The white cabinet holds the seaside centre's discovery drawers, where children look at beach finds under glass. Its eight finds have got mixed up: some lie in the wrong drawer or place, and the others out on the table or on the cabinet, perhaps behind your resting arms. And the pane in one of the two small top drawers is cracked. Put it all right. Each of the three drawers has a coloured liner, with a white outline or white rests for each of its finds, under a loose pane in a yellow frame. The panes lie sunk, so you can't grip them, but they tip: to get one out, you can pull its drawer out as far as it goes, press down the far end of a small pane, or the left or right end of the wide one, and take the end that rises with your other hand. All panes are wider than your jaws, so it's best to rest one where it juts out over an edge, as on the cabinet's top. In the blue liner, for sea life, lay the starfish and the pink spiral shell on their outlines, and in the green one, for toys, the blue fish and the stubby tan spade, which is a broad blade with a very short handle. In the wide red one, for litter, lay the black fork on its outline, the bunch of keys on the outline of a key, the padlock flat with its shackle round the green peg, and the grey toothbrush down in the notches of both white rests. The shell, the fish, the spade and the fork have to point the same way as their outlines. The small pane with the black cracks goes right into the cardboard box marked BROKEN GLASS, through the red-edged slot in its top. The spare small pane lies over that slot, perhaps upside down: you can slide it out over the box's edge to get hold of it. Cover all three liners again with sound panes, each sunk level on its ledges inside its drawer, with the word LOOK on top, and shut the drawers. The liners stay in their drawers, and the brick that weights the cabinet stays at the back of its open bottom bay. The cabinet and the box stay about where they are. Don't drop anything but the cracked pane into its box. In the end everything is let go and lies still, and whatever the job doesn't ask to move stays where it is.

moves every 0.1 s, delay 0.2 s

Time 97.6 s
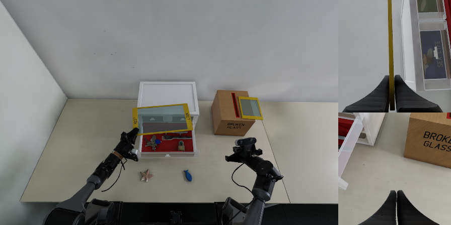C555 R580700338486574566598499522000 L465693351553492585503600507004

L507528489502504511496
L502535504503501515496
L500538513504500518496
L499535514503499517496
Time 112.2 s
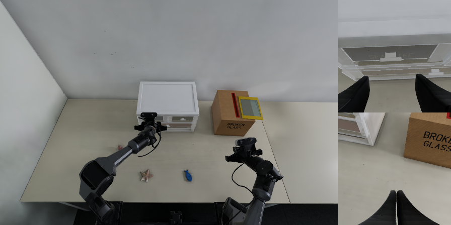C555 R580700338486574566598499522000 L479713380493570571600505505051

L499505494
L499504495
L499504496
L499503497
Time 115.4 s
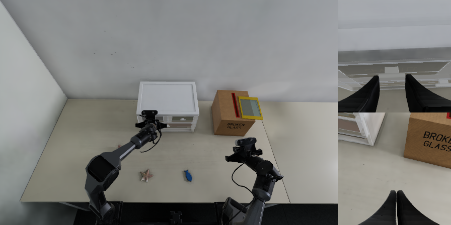C555 R580700338486574566598499522000 L479718383492571570600506506028

L502501427
L502501427
L502500427
L502500436
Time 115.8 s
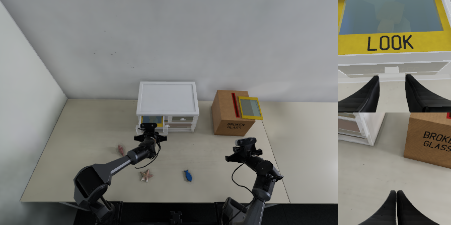C555 R580700338486574566598499522000 L479718362492571570600506506028

L503499445
L502499458
L501499467
L501498479
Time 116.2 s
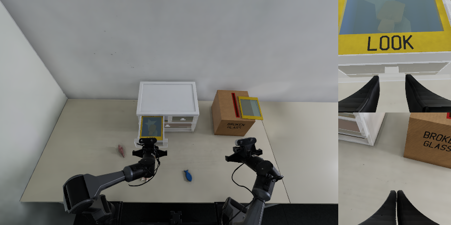C555 R580700338486574566598499522000 L480718344491571569600507507028

L501498486
L501498491500501500518
L502498492500501500518
L501498493500501500511
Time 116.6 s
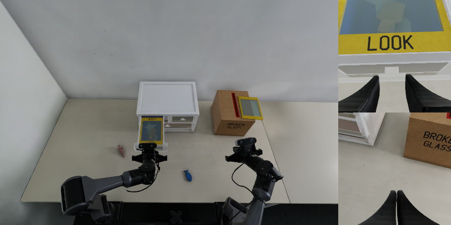C555 R580700338486574566598499522000 L480718341491571570600506507033

L499498494
L498498495
L496499497
L496500499
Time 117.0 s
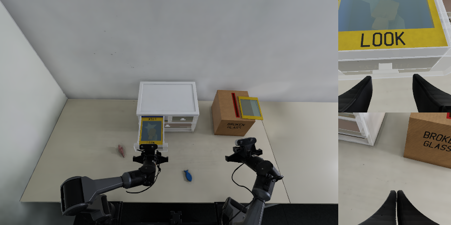C555 R580700338486574566598499522000 L481717339493571570600505505045

L497501500
L498501500
hold
hold
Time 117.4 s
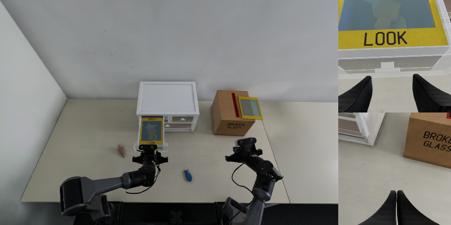C555 R580700338486574566598499522000 L481717339492571570600506506045

R488503507495496500514 L499501491
R476506514490492501507 L498501482499501501500
R459509526485492499509 L481496483491502504500
R450515535481494497506 L464491489483503507500
R444517542486500493514 L446485494477508506500
R443518545491505491510 L437480497474512502500
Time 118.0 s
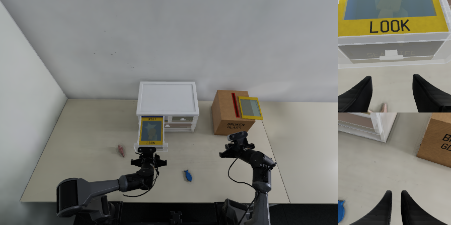C555 R568701345480583552594502533013 L476716334491576564600509504045

R441518546499510492514 L435477498481515495500
R441516547505513493510 L437476499488515490500
R461510532505510496505 L460482500496512491500
R461509533509511499510 L461479503507510492500
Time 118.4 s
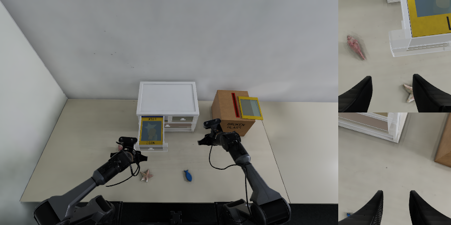C555 R548709360492588546596495527032 L451710334497591542600507493045

R455510537513513501510 L454478505514507492500
R464508529511510501505 L462482505513506495500
R464507529512509503508 L465483505518505499500
R463507530512509505508 L461483505522502501500
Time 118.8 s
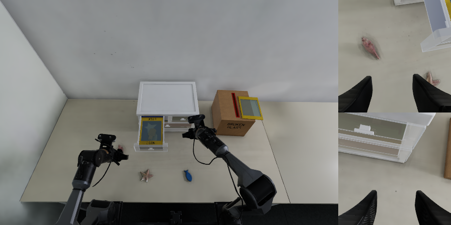C555 R534713370499583556599492513042 L436703334509587549599498485045

R466506527511508506506 L463485504521500504500
R473505520509505506500 L474487505518501505500
R486502511506502503500 L487492504511500503500
R494500506503501501500 L494496503505500502500
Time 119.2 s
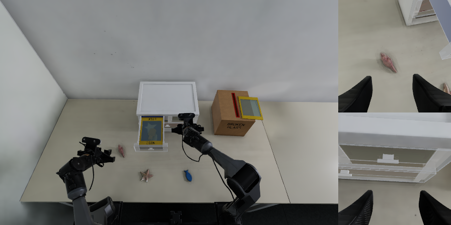C555 R524715379500576565600497503051 L426699334508575566599503484045

R498500502 L497497502
L498498502
L498498502
L497498502
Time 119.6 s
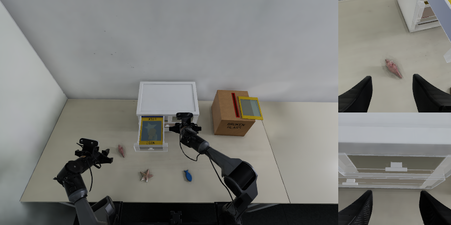C555 R522715380500574567600498502051 L425699334508573568599505484045

L497498502
L498498502
L498498502
L498499502
L499499502
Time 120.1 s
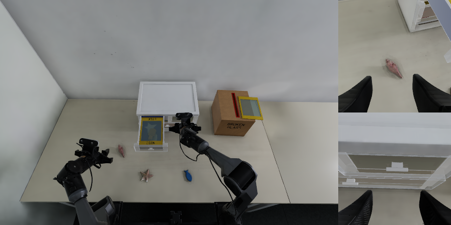C555 R522715380500574567600497503051 L424699334508573568599505484045

L499499501
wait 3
R502504512
R503508524500502500500
R503509528
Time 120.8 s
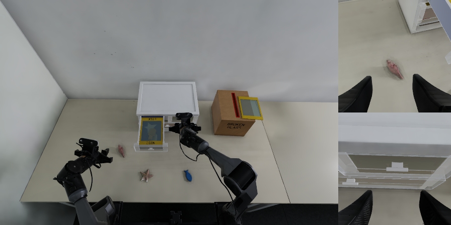C555 R522715381500574567600497503051 L424698335507572569599505484045

R503508527
R502504517
R501501509
R502499503
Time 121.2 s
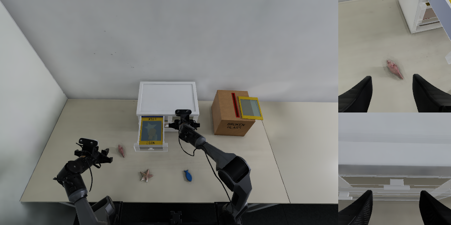C555 R522719389502574567600496501051 L424698335507572569599505485045

R502499502
R502499501500500501466
R501499501500500501465
R500499500500500501480
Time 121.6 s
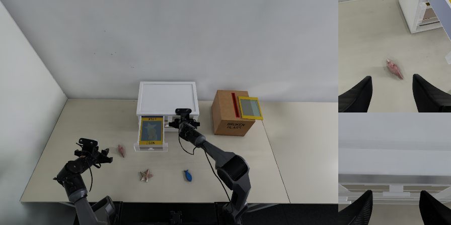C555 R523719389501574567600497501037 L424698335507572569599505484045

R501499500500500500489
R501499500500500500489
R501499500500500500489
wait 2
R500500487
R498500474
R499502454
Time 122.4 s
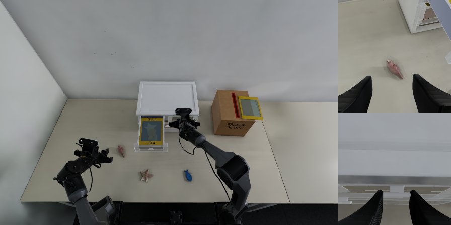C555 R522719389501574567600498502028 L424698335507572569599505484045

R501502441
R502502434
R502501433
R502501433
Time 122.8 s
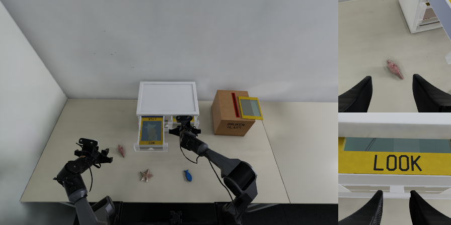C555 R522719373500574567600498502028 L424698335507572569599505484045

R502501433
R501500442
R501499450
R501499463
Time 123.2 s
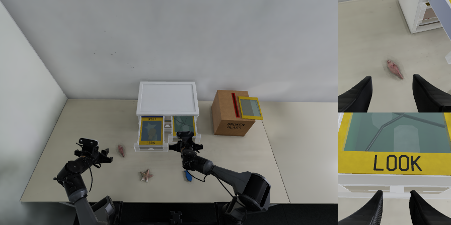C555 R523719351500574567600498502028 L424698335507572569599505484045

R501499472
R501499484
R501498491
R501498495501500500518
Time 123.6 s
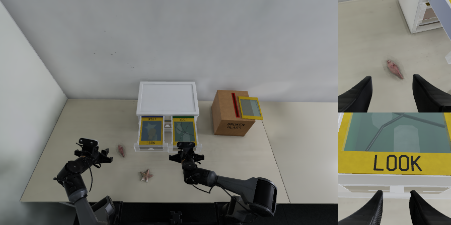C555 R523719342500574567600498502028 L424698335507572569599505484045

R501498495501500500518
R501499496501500499512
R502501497
R503501498
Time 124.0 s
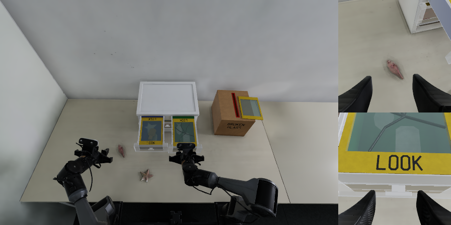C555 R522718341499574567600499503045 L424698335507572569599505484045

R502501499
hold
hold
hold
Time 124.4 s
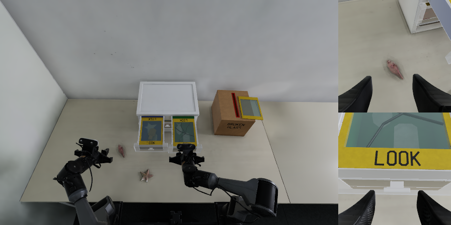C555 R523719340500574567600498502046 L424698335507572569599505484045

hold
hold
R500499491500498499500 L513500506498507499500
R499498482501496498500 L527500512495514498500
R495492481505486490500 L548499521492523498492
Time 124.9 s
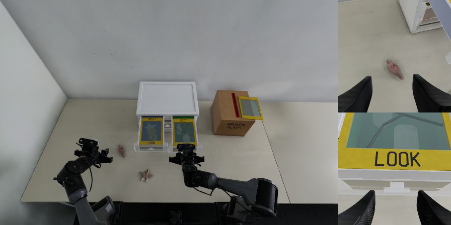C555 R523718340500574568600497503046 L425698335508572569598505483045

R491486484509476483500 L560503528487528498492
R487480490513469477495 L567505532487527500490
R486478493515466474495 L570505534488525503493
R485477496517466471494 L570505535491520505491
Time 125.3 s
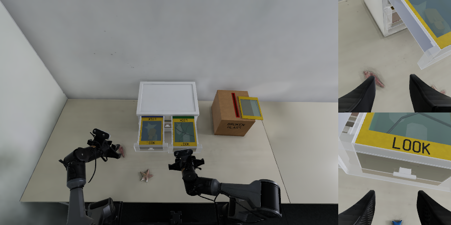C555 R520715334495569573595482524044 L443697343530578555589499454034

R486477498519467469500 L570504536493517505494
R487477502520470467495 L570503536496512505491
R488477505521472466500 L570504536498510505493
R491479512521476464495 L570504536501506505491
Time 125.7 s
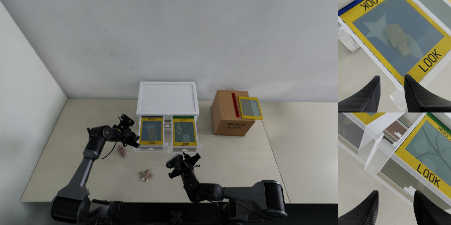C555 R514708333486557581569446549036 L467698355537584539576497435022

R494480518521479463500 L570503537502504504494
R496482522521484463500 L571502538504502503492
R497485524520487463500 L571502538506500501494
R497489521515491471500 L569502536507498500495
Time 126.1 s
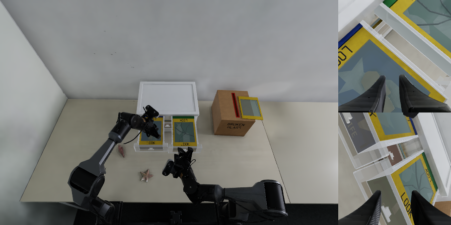C555 R512701337483543589527415546032 L491699367536585537571501430010

R497491516511495479500 L567502534508497498500
R497494510506498489500 L554505528508497497495
R498496506503500495500 L543508523507497497500
R499498505 L525514514505498499500
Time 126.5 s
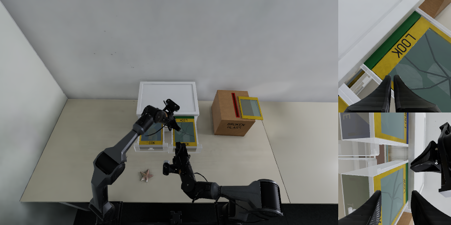C555 R511699341485534593498406534032 L513701378537582544572504431000

R499498504 L512518507503499500500
R499498504 L505517503
R499498504 L503517500
R500499503 L502516499
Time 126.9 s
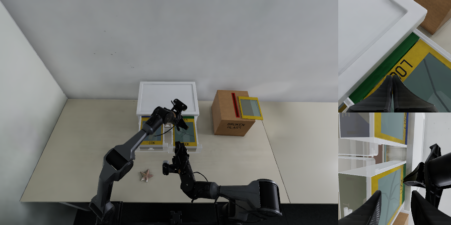C555 R511699342486533593497406533032 L519705382537580547574505433000

L502515499
L502511498
L502507497
L502505497
